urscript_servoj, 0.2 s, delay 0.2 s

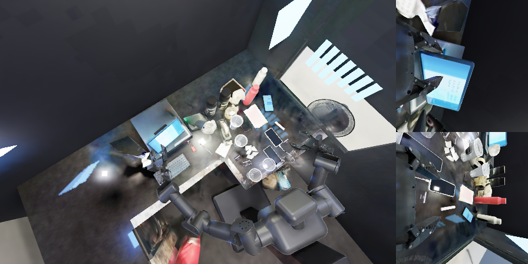R joints 13 -12 -45 -134 18 53 79, 380 -436 110, 76 30 -58, 37 -93 1, 108. L joints -27 41 9 -68 49 31 -19, 664 547 151, 97 -8 -22, 1 -93 36, 76. Camera 349 353 1325, 26 -10 -96, -37 -93 0
servoj([0.2288, -0.2061, -0.7836, -2.3328, 0.3168, 0.9232, 1.3875]) # right
rq_move(0) # right
servoj([-0.4687, 0.7155, 0.1547, -1.1879, 0.8516, 0.5361, -0.3240]) # left
rq_move(75) # left

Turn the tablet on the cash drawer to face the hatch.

servoj([-0.2590, 0.6484, 0.2779, -1.4780, 0.8803, 0.6001, -0.2118]) # left
rq_move(147) # left
